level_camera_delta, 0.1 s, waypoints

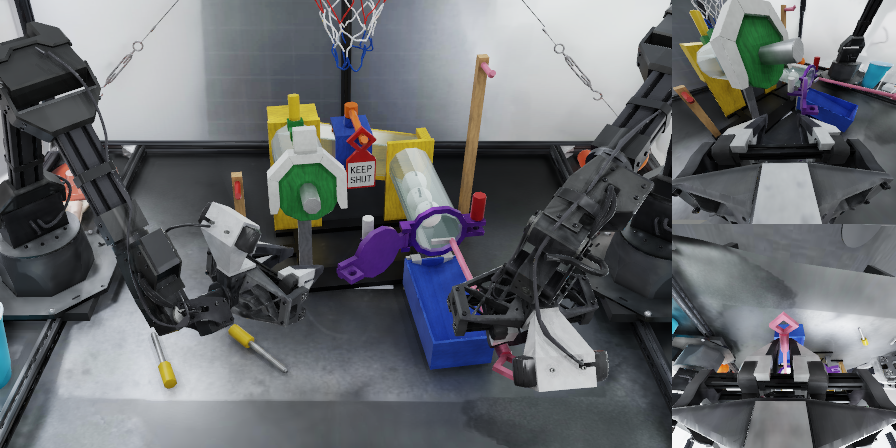R 193 593 582, -5 95 31, -99 -1 -13, 14. L -48 599 738, 65 20 73, 74 1 -67, 50. Camera 729, 0 59 81, 100 0 0

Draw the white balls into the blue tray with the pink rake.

R498502526501501500486 L500501500500499500501
